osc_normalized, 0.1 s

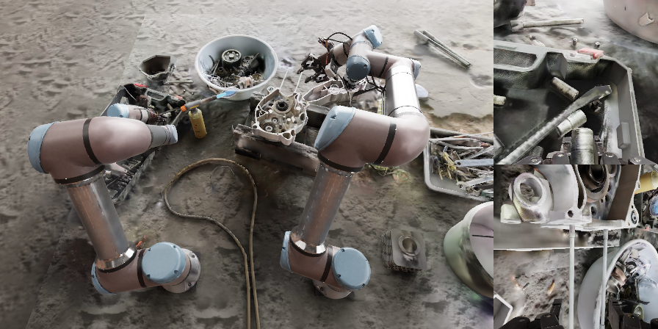R 775 -190 239, 21 63 -75, 23 71 67, 50. L 680 457 46, 57 -24 -79, -26 -96 10, 24. Camera -112 14 1028, 49 3 -87, 3 -100 -1

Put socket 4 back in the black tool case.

[0.000, 0.000, 0.000, 0.000, 0.000, 0.000, -0.15, -0.003, 0.000, 0.003, 0.000, 0.000, 0.000, 1.00]
